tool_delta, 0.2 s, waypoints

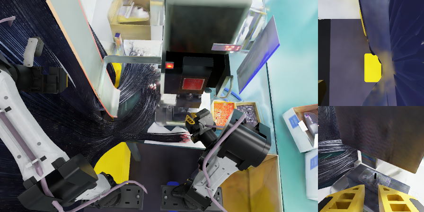R 116 781 304, -51 21 83, 85 1 52, 14. L -314 513 308, 2 88 47, 100 0 -5, 94. Camera 898, 0 91 41, 100 0 0

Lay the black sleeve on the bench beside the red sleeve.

R503502504501500501499 L500500500500500500500
